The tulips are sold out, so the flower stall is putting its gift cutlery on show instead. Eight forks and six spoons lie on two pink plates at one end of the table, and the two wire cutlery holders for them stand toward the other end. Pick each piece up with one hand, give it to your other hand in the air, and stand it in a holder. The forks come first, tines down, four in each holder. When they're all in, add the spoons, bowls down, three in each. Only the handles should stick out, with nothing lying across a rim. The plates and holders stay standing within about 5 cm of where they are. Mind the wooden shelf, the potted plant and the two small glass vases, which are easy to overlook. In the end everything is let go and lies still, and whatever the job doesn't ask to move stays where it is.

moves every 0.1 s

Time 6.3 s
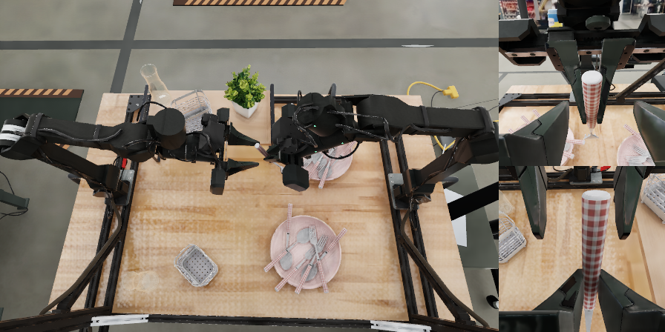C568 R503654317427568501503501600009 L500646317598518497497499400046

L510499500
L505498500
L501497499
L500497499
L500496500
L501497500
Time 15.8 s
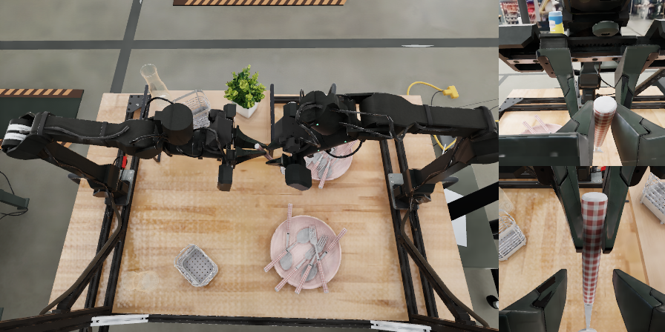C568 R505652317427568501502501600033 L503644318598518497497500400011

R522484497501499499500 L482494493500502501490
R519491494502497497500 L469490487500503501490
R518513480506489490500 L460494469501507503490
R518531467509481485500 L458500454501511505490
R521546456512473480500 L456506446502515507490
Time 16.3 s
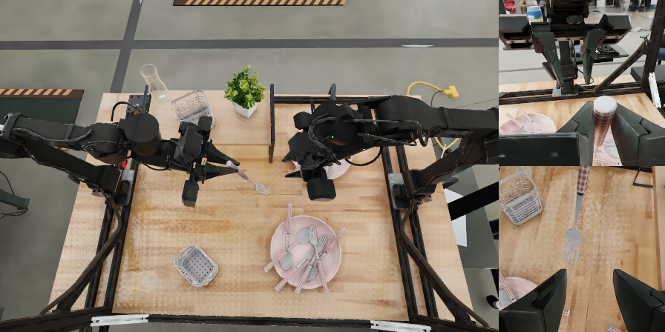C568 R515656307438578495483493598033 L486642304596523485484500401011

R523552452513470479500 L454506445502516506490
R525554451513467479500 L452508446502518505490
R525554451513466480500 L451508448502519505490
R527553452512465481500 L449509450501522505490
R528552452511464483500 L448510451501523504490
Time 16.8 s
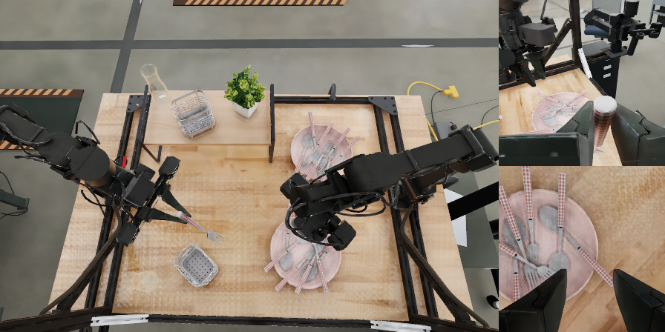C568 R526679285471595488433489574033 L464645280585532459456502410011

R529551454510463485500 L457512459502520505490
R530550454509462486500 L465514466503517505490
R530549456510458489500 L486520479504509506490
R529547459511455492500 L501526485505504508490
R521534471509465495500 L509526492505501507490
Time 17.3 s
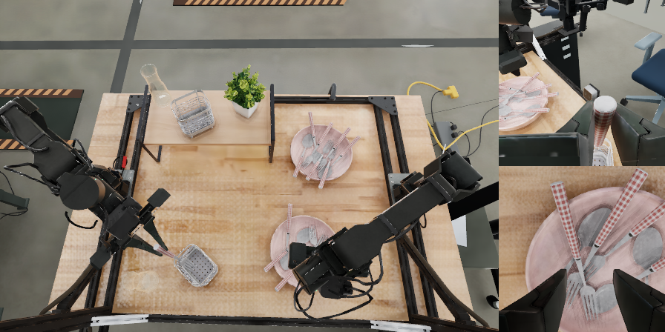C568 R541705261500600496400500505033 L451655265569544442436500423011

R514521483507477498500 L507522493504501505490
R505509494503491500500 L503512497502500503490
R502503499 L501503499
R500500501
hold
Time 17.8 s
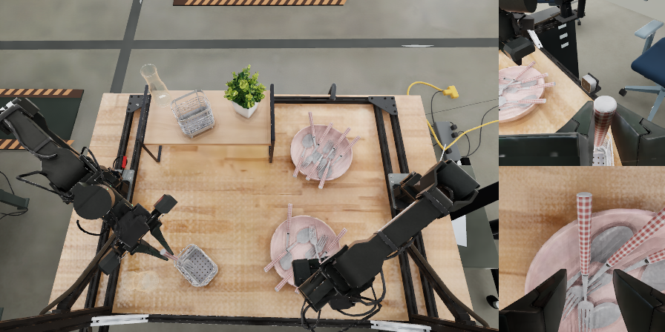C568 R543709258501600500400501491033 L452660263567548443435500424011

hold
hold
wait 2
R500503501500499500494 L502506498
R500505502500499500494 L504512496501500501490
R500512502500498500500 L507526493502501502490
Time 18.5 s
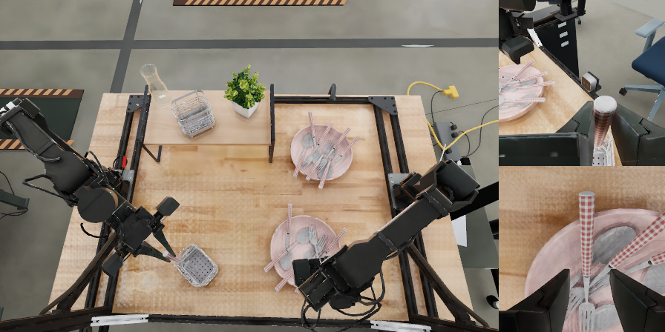C568 R543710258501600501400501491028 L453663262567549444435500424011

R500518503 L509537491503501503490
R500522502 L508542492503501503490
R500524501 L506541494
R500520500 L503534496501500501490
R501516500 L501526498
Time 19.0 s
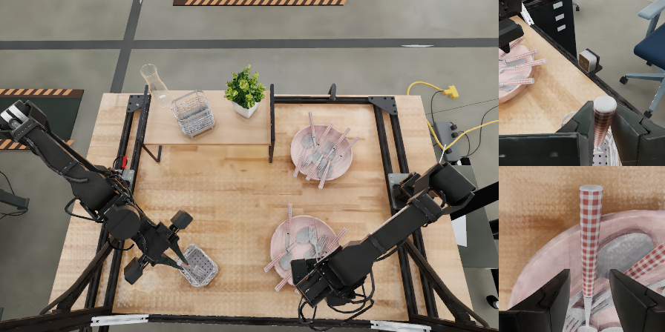C568 R544720259501600501401501490028 L456682260564553445435500424011

R501511500 L500518499501501501490
R501508499 L500516500
R500504500 L500509500
R500502500 L500504500
hold
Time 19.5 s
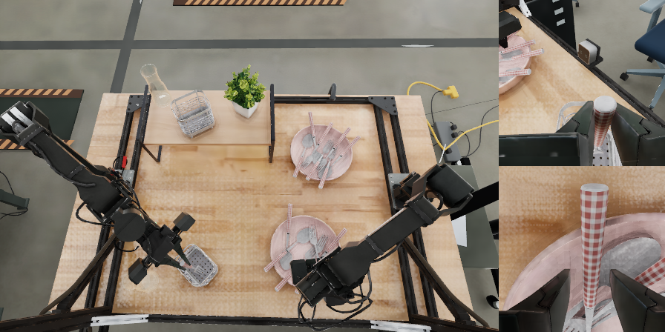C568 R544723259501600501401501490028 L456687260564554445435500424011

hold
R500500500500499500472 L499500500500500500524
R500499500500499500472 L499500500500500500524
R500500500500499500484 L500500500500500500519
R500500500500500500491
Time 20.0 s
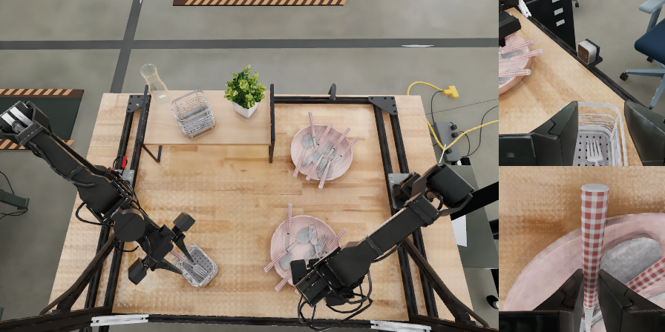C568 R544723259501600501401501489009 L456687260564554445435500424033

R500491499500500500491 L497489502
R500482497500500500491 L495479504
R498467498500501500491 L495470510499498499500
R497459500499503501491 L497467516499497499500
R483453516497516506491 L514464532497489496500
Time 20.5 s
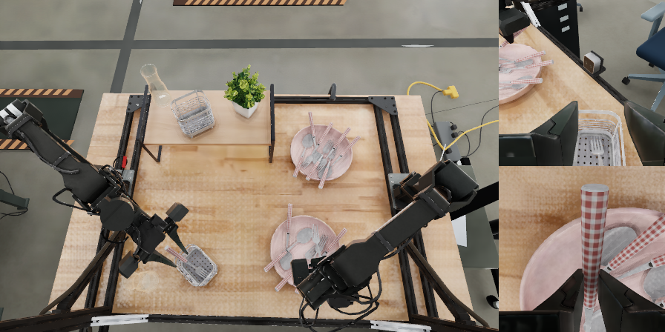C568 R542709259500600500400500493009 L455674265567553447438500422033

R471452531495528511491 L530462546495482493500
R462452544492537515491 L537462556495479490500
R461453549491540516491 L537462560495478489500
R462454551489540517491 L534462562495478488500
R462453551488539519491 L531461564496479488500
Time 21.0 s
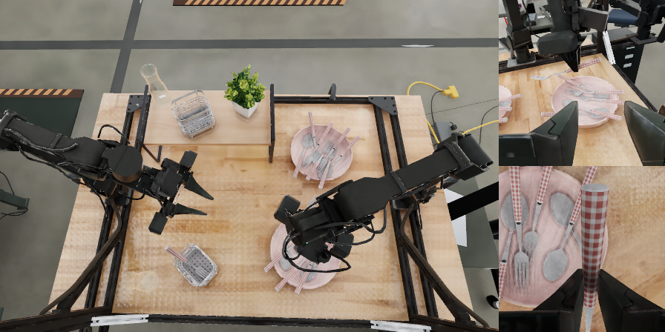C568 R524686282471596494420479556009 L474655293590535472470500405033

R464452552486538521491 L527461565497480487500
R466452553485537522491 L525462566497480487500
R468451554482537522491 L526471551499485490500
R469450553479537523491 L528481537499489493500
R474456547477533522491 L536494517500495496500
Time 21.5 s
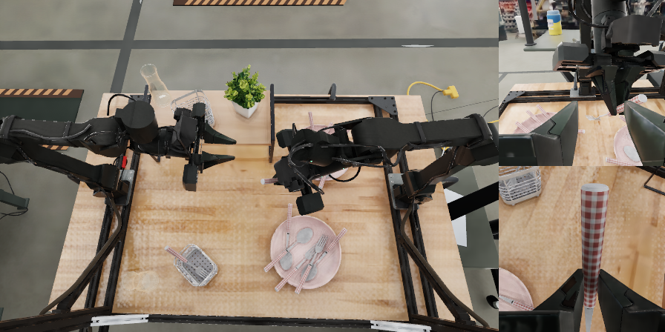C568 R507662309435576500481483597009 L488642318598518496496500400033

R479462540476528519491 L544502506
R489478524484516512491 L538506499
R496489510493507505491 L528505499
R499498501 L514503500
L504500500
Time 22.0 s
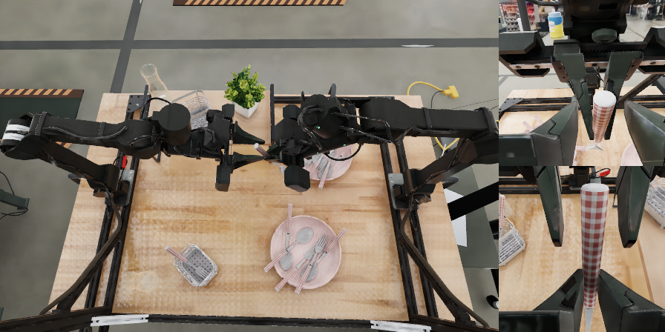C568 R503654317424565502503501600009 L502644318598517496496500400033

hold
hold
hold
L501500501500500500467
L502499501500500500467
L501499501500500500479
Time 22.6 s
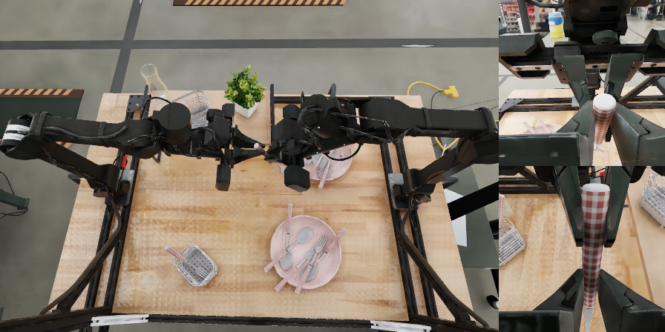C568 R503654317424566502503501600009 L502644318598517497497500400011

L501500500500500500490
L500501500500500500490
L500501500500500500490
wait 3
R501499500500500501525
R501498500500500501525
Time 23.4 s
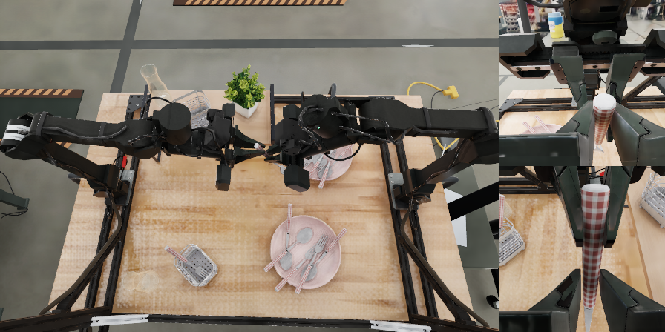C568 R503654317424565502503501600021 L503644318598517497496500400011

R511491500500500500520 L498499500
R521482499 L496498500
R522484497500499499500 L479492492500502501490
R519490495500498498500 L464488484500503501490
R515511481502492491500 L452489465500508501490
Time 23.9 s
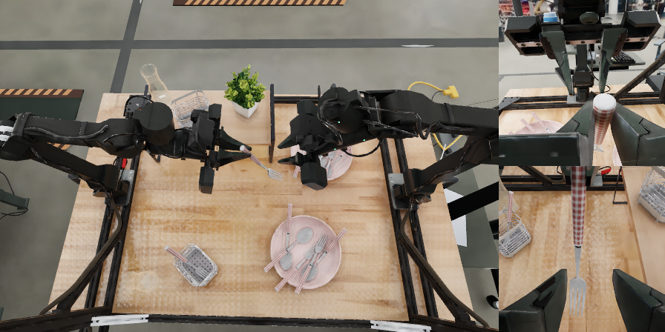C568 R511649315426567500500501600033 L493640314598518493493500400011

R513527468503487485500 L449493452501512502490
R513543457505483479500 L446495446501516501490
R514549452506480477500 L444496446501518500490
R516552449506478477500 L443499448500520500490
R516551449506478479500 L442500449499522500490
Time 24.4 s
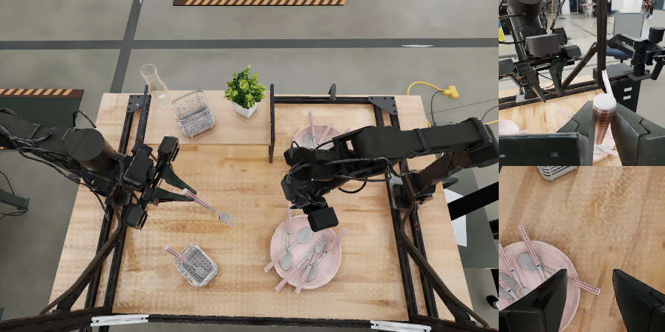C568 R518671293457589487468498595033 L465638287591519464463501407011

R518551449507478480500 L444502454499524500490
R518550450507477481500 L446504456499525501490
R520550451507477483500 L467512466502518505490
R521550452508477484500 L487521473506511508490
R521548454510476488500 L509537480510504513490
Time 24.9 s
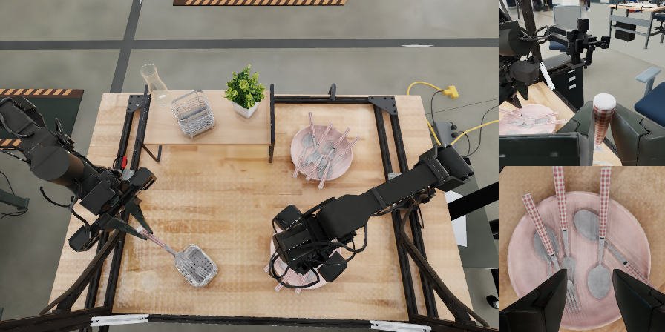C568 R528696268492599489434503575033 L447643270575527439437500422011

R520545457511474490500 L519549480513502516490
R515533468509480494500 L518543486510500514490
R509521480507486497500 L511530491506500509490
R503509492503494499500 L504512496502500503490
R501503498 L501504499
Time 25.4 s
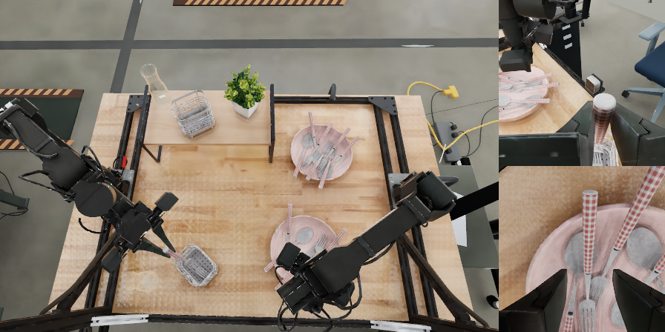C568 R533709256502600500416501555033 L453660265568547444437500422011

L500500500
hold
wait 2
R500502500500500500495 L503505498501500501490
R500505500501500500495 L505511497
R500512500 L508525495502500502490
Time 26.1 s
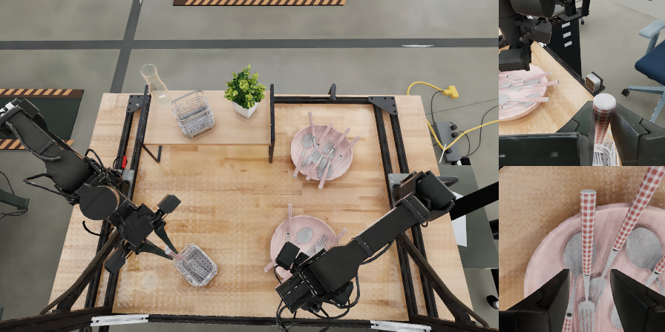C568 R533710256502600500416502555029 L454663264568549445437500422011

R500518501500499500500 L511536493502500503490
R501523501 L510541493502500503490
R500524501 L508541495502500502490
R500520501 L504533497
R500515501 L502526499
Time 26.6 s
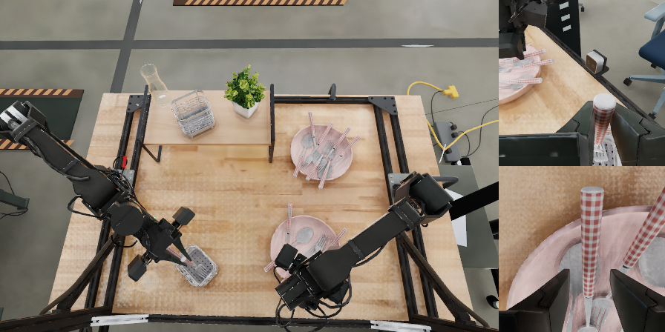C568 R533720256502600500416502555029 L458681262566553446437500422011

R500510500 L500519499501500501490
R500508500 L500516500
R500505500 L500509500
R501502500 L500504500
L499502501
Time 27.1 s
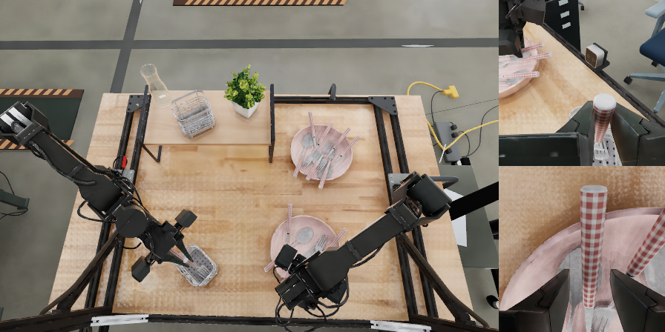C568 R533723256502600500416502554029 L458685262566553447437500422011

L499502501
L500502500
L500502500
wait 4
R500500500500500500471 L500500500500500500524
R499499500500500500471 L500501500500500500524
R499500500500500500484 L500501500500500500519
R500501500500500500491
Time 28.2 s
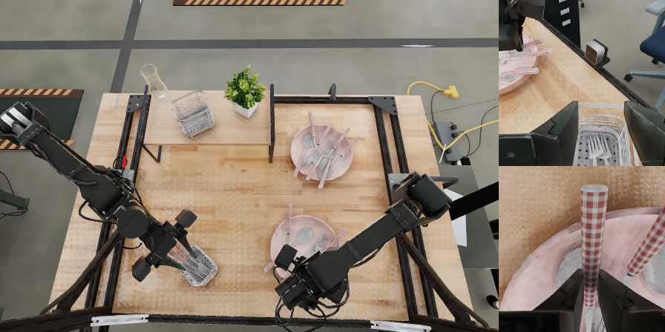C568 R533723256502600500416502554009 L458687262565554447437500422033

R500492499500500500491 L497488502
R499482498500500500491 L495478504
R496468498 L495470509499499499500
R495459500500502501491 L496467513499497499500
R486452517497510506491 L512463530497490496500
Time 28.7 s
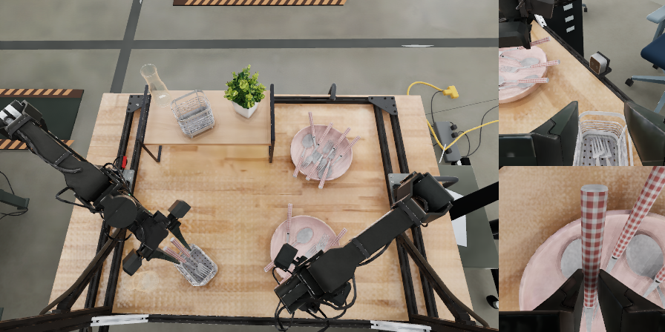C568 R531709256500600499417501556009 L457674267568552449440500420033

R477451534495517510491 L527462545495483493500
R471453548494522514491 L535461555495479490500
R471453552493524516491 L534461557495479489500
R471453553492525518491 L532460561495479487500
R472454554492525519491 L530461562496480487500
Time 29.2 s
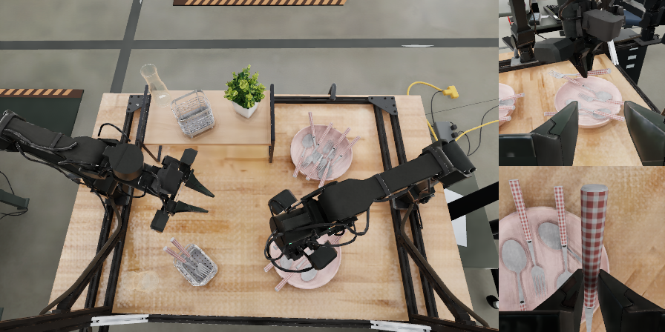C568 R518685280473596493446491584009 L474655295590534473472500404033

R474452555492524521491 L526461563497481487500
R475452556492524522491 L524461563498481487500
R477451556491524524491 L525472548499486490500
R479451556489524525491 L527481534500490493500
R483457548488520523491 L536494516500495496500
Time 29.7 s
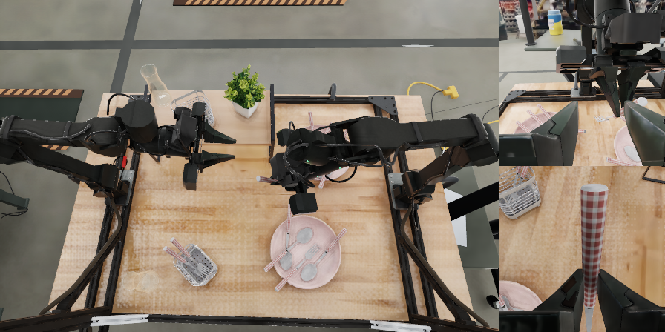C568 R506662308435576499490492599009 L488641318598518496496500400033

R487464542488517521491 L544502504
R492478524492509513491 L538506499
R496490511496504506491 L528504500
R499497502 L514502500
L505501499
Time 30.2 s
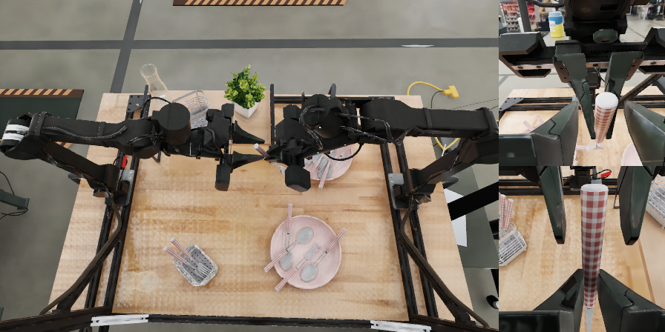C568 R503654317424565501502501600009 L502644318598517497497500400033

hold
hold
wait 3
L500500500500500500467
L501499499500500500467
L501499499500500500479
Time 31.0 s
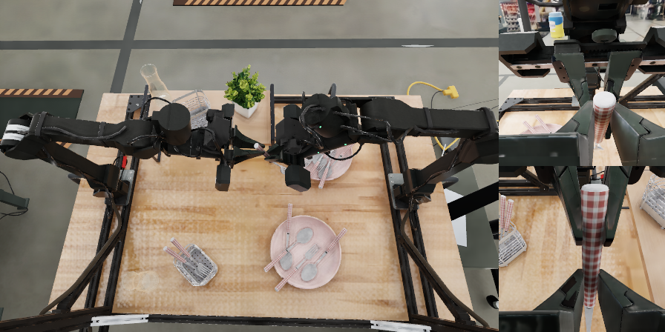C568 R503654317424565501502501600009 L502644318598517497497500400011

L500500500500500500490
L500500500500501500490
L500501500500500500490
hold
hold
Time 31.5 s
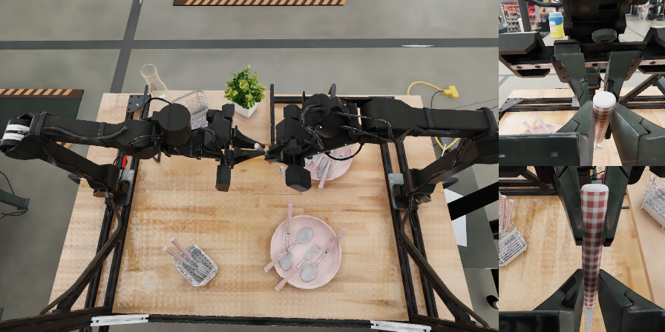C568 R504654317424565501502501600009 L502644318598517497497500400011

hold
hold
R501500500500500500525
R501499500500500500525
R511491500500500500520 L498499500
R520483500 L496497500
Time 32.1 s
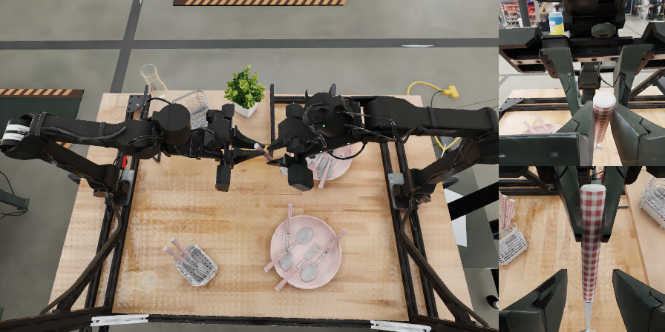C568 R506652317424565501502501600033 L502644318598517497497500400011

R522484497500500499500 L479492492500502501490
R518490495500499497500 L463486484500504501490
R512509481501494491500 L451488465500509501490
R508525470501490485500 L448492452501512501490
R506541457502485479500 L446496445501516501490
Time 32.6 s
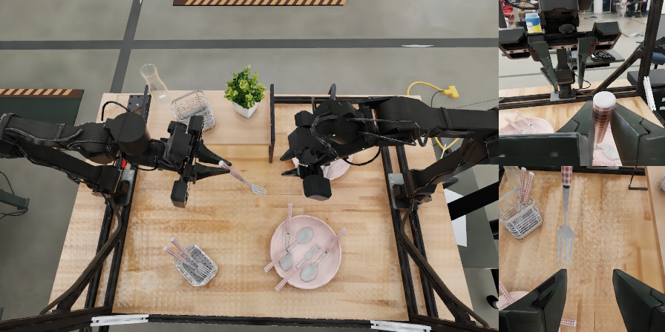C568 R513655308434575495493501600033 L482638303597519483483501401011

R506549452502483476500 L444497446501518501490
R507552449504482476500 L442498448500520500490
R508551449505482477500 L441499449499523500490
R509550449505482479500 L444502453499524500490
R509550449505483480500 L445503456499525500490
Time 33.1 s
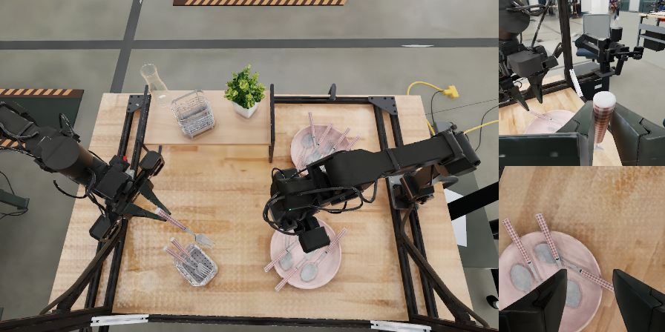C568 R516680283472595486463503593033 L453638277584519449448500415011

R510550449506482482500 L466513465502519505490
R511549450507482484500 L486521474506512509490
R511548453510482487500 L507537479510505513490
R511546455511482489500 L519549479513502516490
R507533468509486493500 L518543486511500513490
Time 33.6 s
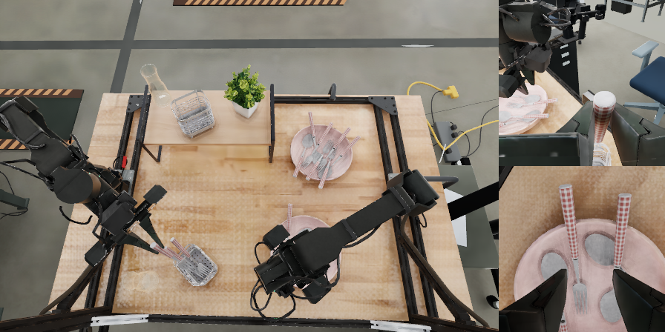C568 R521704259499600496437503578033 L450654265569542441435499424011

R505521480507490496500 L511530491507500508490
R502509493503496499500 L504512496503500503490
R501503498 L501505499
hold
hold
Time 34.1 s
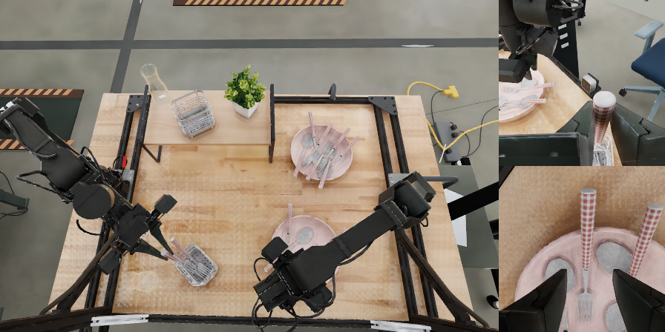C568 R522708256501600500433501574033 L452660263567548443435500424011

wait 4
R500502500500500500495 L502505498
R500505500501500500495 L504510496500500501490
R501514500 L507524493501500503490
R501519501 L509535491502501503490
R502524501 L508541492503501503490
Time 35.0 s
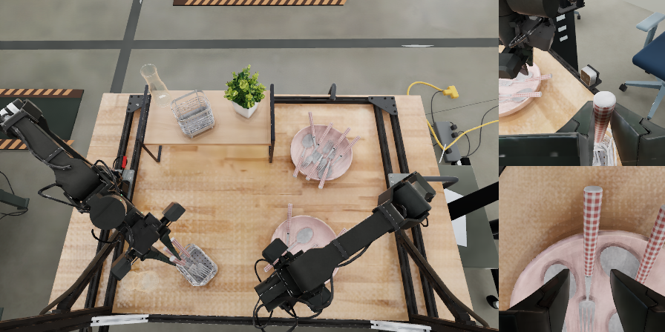C568 R522713256502600500433501574029 L455670261565551444435500424011

R501525501 L506541493502501502490
R500521500 L504533496
R500517500 L502526498501500501490
R501511500 L500518499
R501509500 L500516500
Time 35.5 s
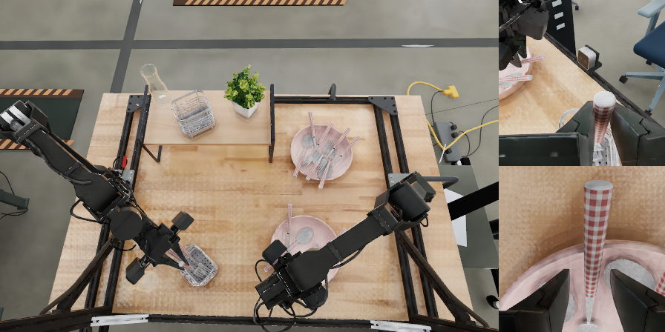C568 R523721256502600500433501574029 L456684260564553444435500424011

R500505500 L500509500
R500502500 L500504500
hold
hold
R500500501500499500471 L499501500500500501524
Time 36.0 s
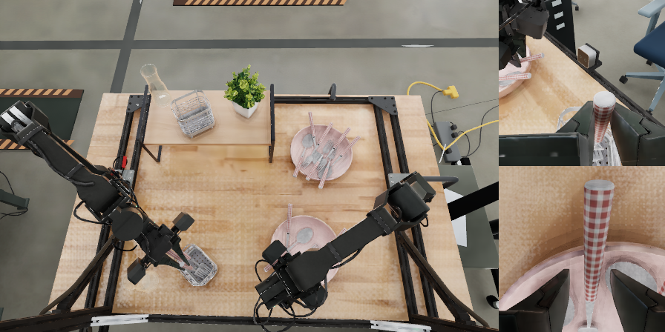C568 R523722256502600500433501574023 L456685260564553444435500424012

R500500501500499500471 L499501500501500501524
R500501501500500500483 L500500500500500501519
R500501500500500500491
R499492499500500500491 L497489502
R498483498500500500491 L494480504
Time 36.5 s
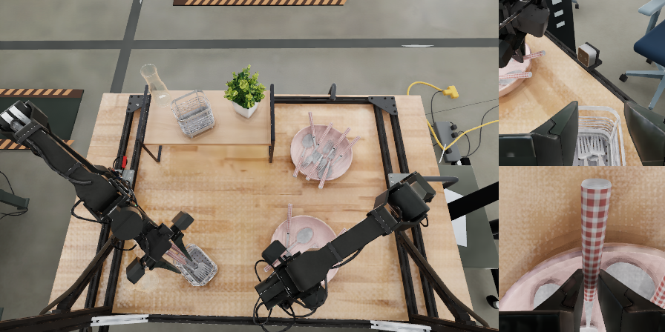C568 R522720256501600500432501574009 L455683260564554445435499424033

R496469498 L495470510500499499500
R496460500499501500491 L497467515500497499500
R489453517498507504491 L514464532497489496500
R485452534497512507491 L529463546495482492500
R481452548495516511491 L537462556494479490500
